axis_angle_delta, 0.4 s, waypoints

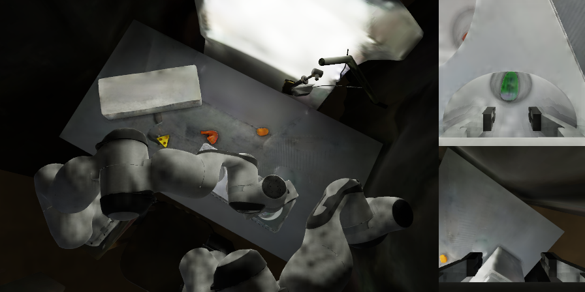R 390 -521 217, -10 15 -98, -82 -57 0, 76. L 301 -310 108, -13 -17 -98, 79 -61 0, 43. Camera 212 -154 1340, 16 9 -98, 48 -88 0

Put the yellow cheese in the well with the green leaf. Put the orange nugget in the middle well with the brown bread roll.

right position: 0.4 0.7 -0.3; rotation: 0.54 0.84 -0.04 0.9; gripper: 7.3
left position: -0.1 0.4 0.7; rotation: -0.08 0.32 -0.95 0.2
